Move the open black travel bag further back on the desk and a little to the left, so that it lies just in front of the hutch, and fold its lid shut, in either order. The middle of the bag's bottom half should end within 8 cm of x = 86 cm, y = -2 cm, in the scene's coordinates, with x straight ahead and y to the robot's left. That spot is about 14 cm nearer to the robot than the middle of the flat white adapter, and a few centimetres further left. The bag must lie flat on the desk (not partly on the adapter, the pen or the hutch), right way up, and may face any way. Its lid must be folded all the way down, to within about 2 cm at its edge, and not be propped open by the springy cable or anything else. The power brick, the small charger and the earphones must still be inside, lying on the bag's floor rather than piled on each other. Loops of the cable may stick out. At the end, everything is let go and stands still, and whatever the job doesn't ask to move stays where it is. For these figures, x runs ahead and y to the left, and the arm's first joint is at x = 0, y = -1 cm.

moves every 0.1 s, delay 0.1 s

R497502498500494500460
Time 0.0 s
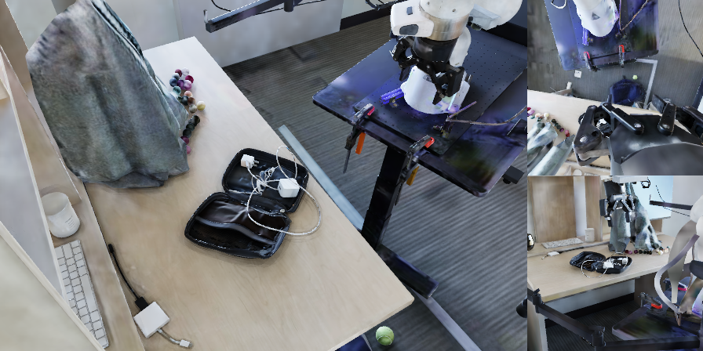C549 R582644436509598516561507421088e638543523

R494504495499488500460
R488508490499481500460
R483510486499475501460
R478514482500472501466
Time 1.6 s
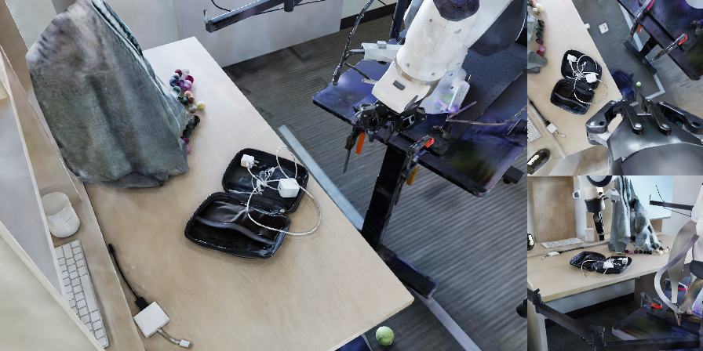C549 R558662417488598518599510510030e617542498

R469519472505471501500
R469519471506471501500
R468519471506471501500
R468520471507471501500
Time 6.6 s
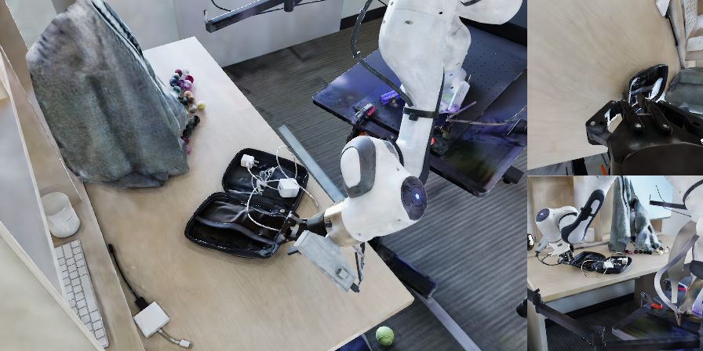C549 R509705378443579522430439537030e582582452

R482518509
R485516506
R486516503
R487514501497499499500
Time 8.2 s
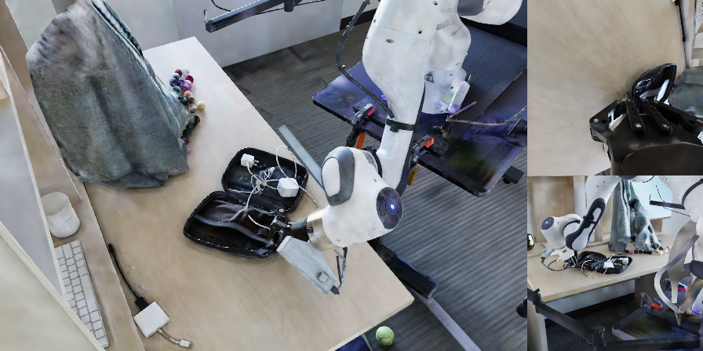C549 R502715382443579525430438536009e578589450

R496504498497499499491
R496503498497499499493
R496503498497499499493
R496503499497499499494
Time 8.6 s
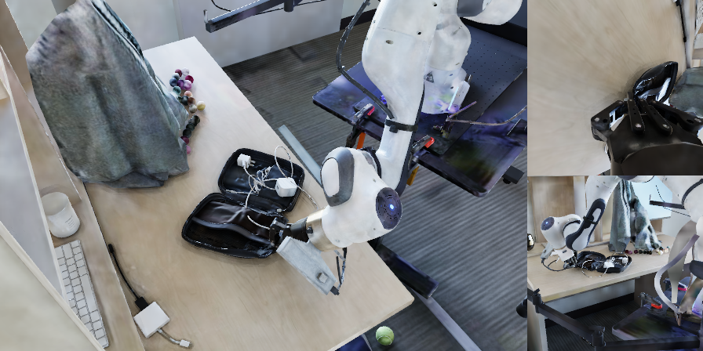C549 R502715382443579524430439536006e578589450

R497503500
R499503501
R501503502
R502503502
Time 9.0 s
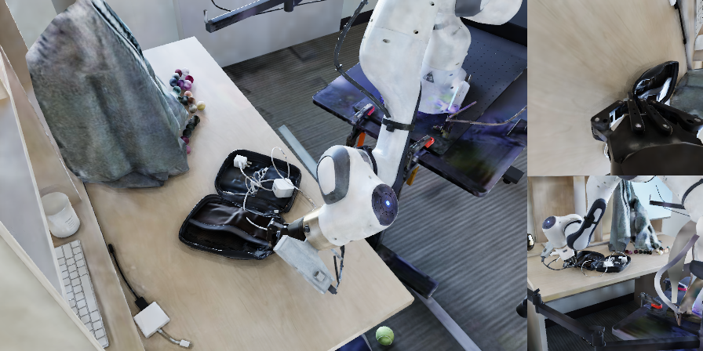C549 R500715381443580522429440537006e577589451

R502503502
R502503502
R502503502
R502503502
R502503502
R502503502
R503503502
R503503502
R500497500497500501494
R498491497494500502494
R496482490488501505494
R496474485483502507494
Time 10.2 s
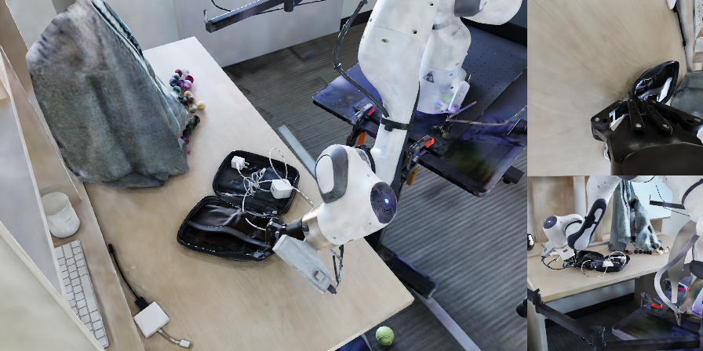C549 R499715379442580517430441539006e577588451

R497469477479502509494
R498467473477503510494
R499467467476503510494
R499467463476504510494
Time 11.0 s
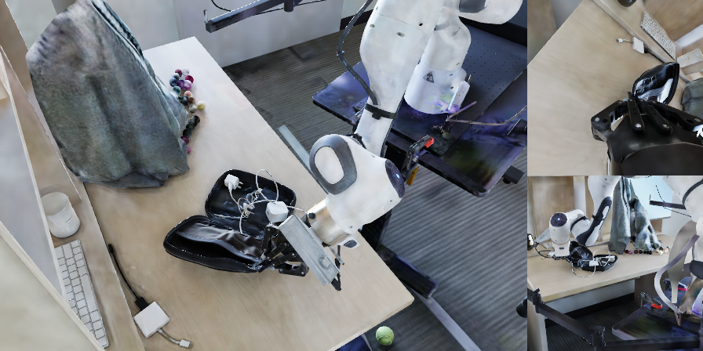C549 R496703361430570486439452563006e580586450

R491476454480503509494
R491479460483503508494
R490479455481503509494
R490479450479502510494
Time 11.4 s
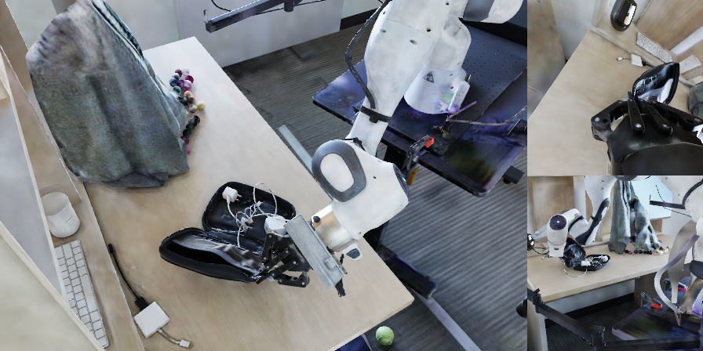C549 R494699352425563477443458571006e582589448

R492481457482502508494
R492481454481502509494
R492481451478502510494
R491480447475502511494
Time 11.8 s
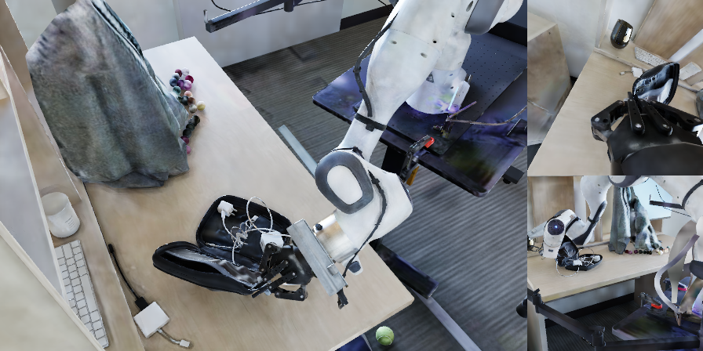C549 R492696343421553468446466577006e583594444

R492481446473503512494
R493481449472503512494
R495482452471503512494
R497483456472503512494
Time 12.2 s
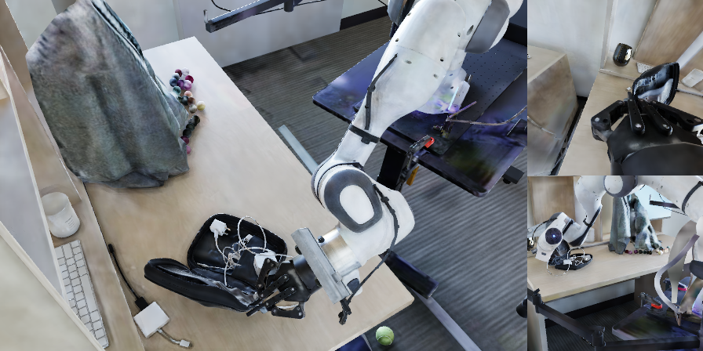C549 R490692331416537459450478584006e585602440

R498484460473503511494
R499486466476502509494
R501487472478501508494
R502489481480501506494
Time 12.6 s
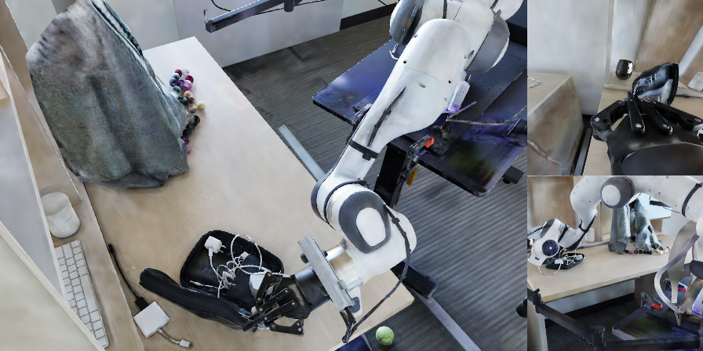C549 R488689324413519455453490588006e587610437

R504490488482501505494
R505491492485501504494
R506492493487501503494
R506493494489501502494
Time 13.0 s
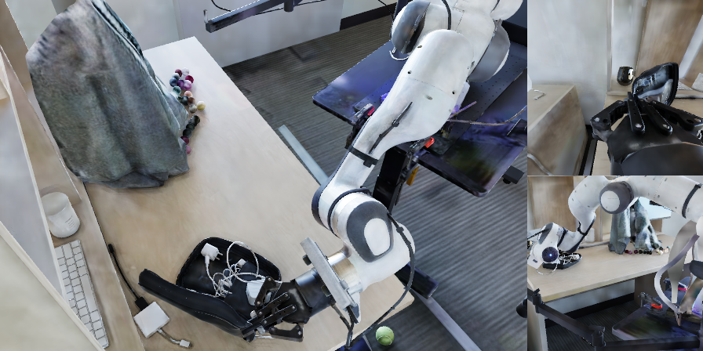C549 R488688323412512454453495588006e588612436

R506493494491501501494
R505493500492500501514
R504492506492500501512
R505490518489503504520
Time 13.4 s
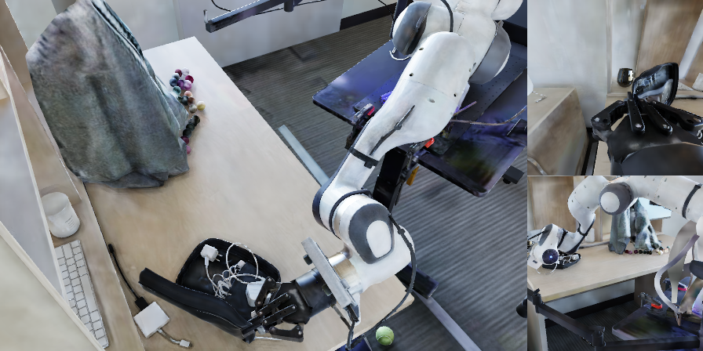C549 R488688323412511453453497588009e589612436

R507488529487506507517
R511485534483507504511
R515484536480507499500
R517486536479506495506
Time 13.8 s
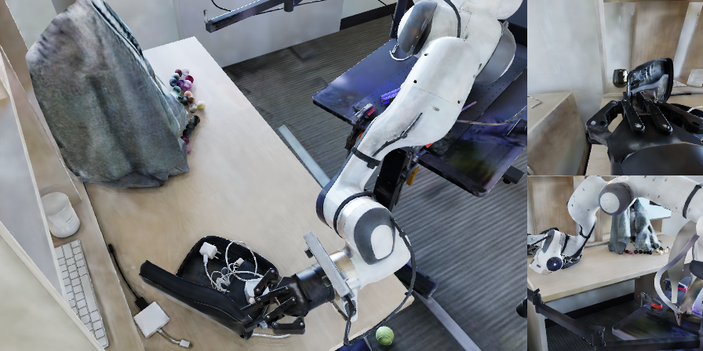C549 R489691331410504457458505590030e591611435

R517488536479505493500
R517493536479504491506
R517497535480503489500
R518502533481503488509
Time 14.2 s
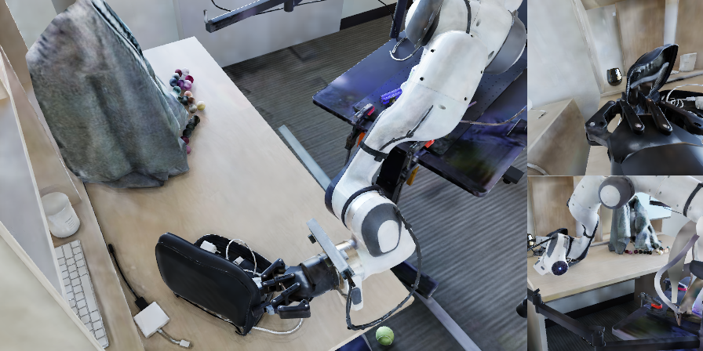C549 R492695340408506460463524590037e593605435

R519504530482503487505
R525501522488503487506
R530497513494502488500
R534494507500501488500
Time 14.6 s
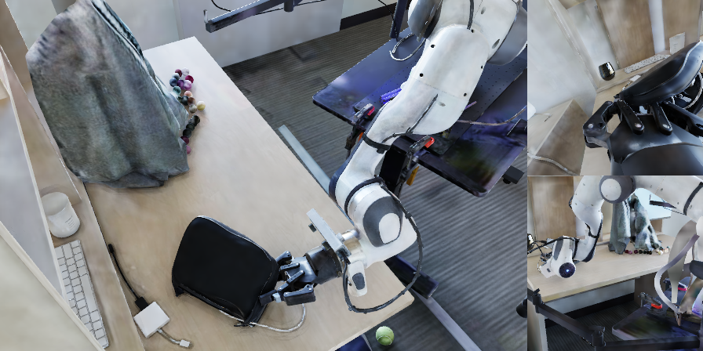C549 R496702348409514461468536588044e594601436

R535493504503500488500
R537492505506501490500
R538491505507501491500
R541485506508501492500
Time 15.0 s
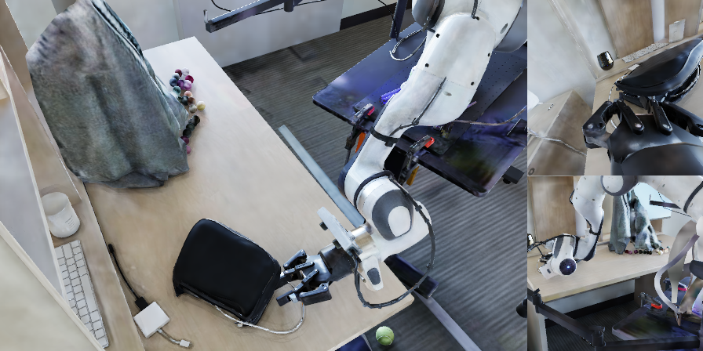C549 R505706349412526461471533590044e595595438

R543479507508500493500
R544465510508500493500
R544454513508500493500
R543441517508500493540
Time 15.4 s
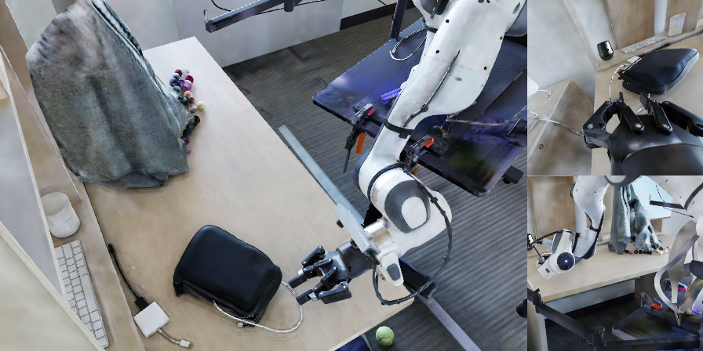C549 R516704350415537463471526592044e598587441

R542431520508499493540
R532443518505500496540
R522458516503501498531
R514475513501501499522
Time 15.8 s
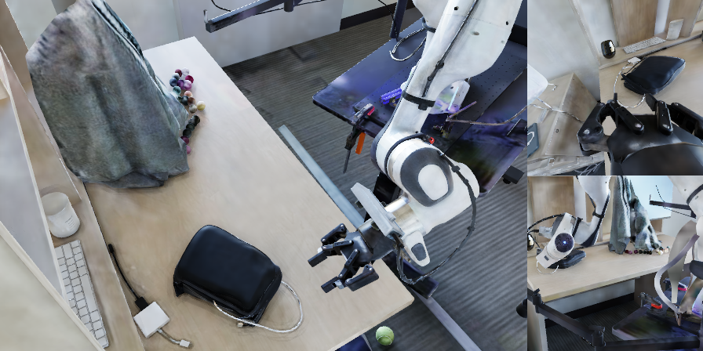C549 R524690353417543464471521593076e601575447

R509486509500502500512
R507489505
R506487502
R505486500
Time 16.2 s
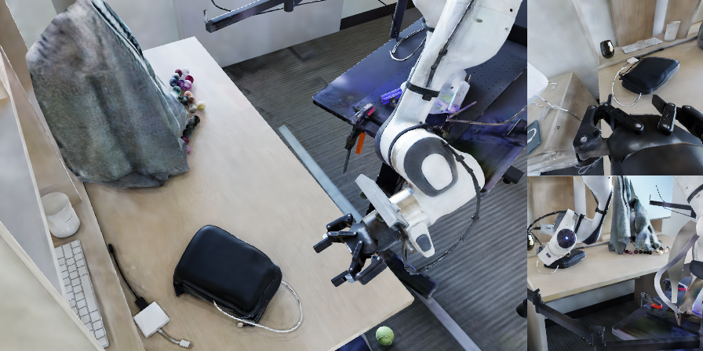C549 R526690355418545465471521593088e602572449

R503487500
R501491501
R500496502
R499500502
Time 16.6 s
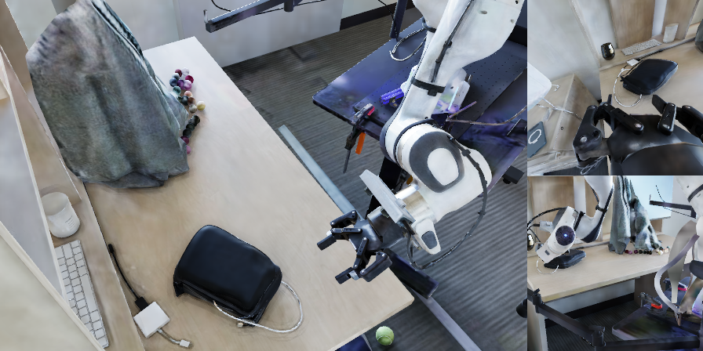C549 R527686355417544465472522594088e603570450

R499502501
R499502499
R499501498
R499501498
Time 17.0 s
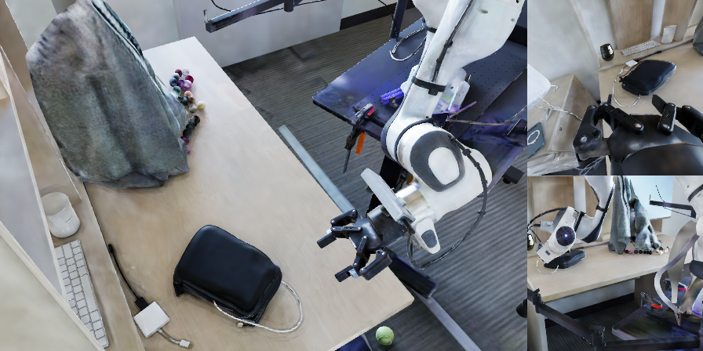C549 R527686355417543465472521594088e603570450

R499501498
R499501498
R499501498
R499501498
R499501498
R499501498
R499501498
R499501498
R499501498
R499501498
R499502498
R500502499
R500502499
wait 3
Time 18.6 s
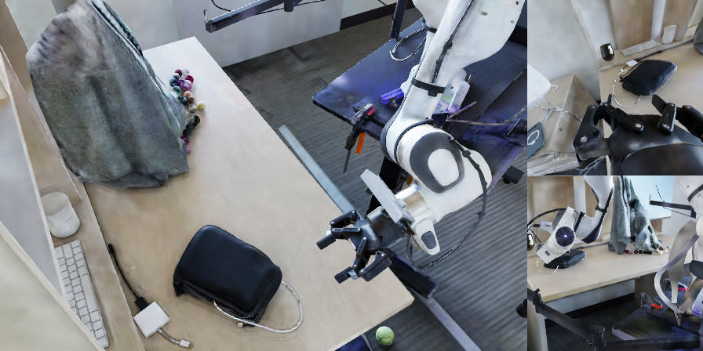C549 R527686355417543465472521594088e603570450

hold
hold
hold
hold
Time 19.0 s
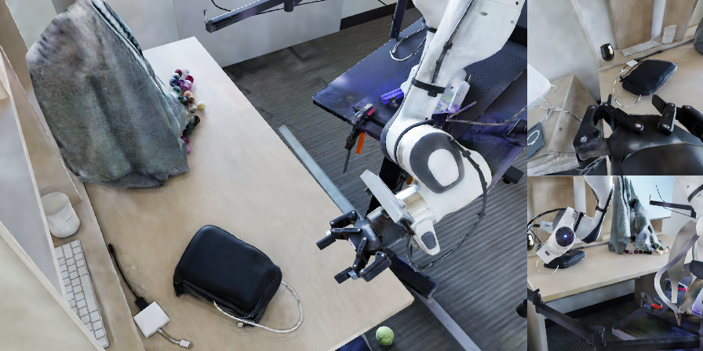C549 R527686355417543465472521594088e603570450

hold
hold
hold
hold
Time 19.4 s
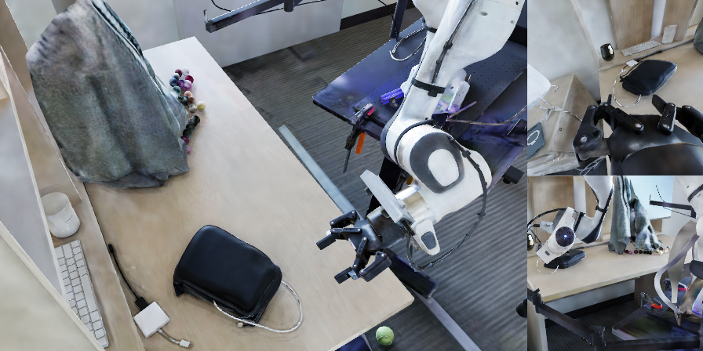C549 R527686355417543465472521594088e603570450

hold
hold
hold
hold
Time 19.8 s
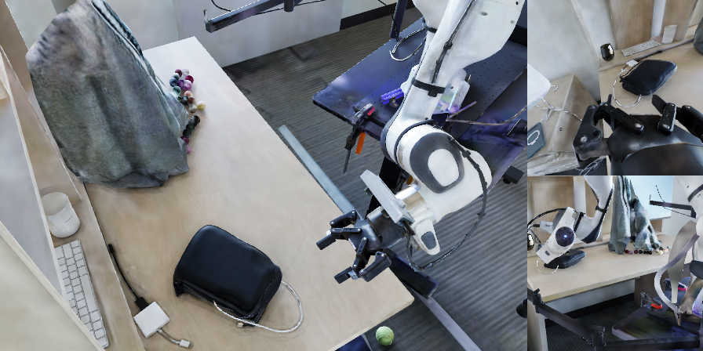C549 R527686355417543465472521594088e603570450

done
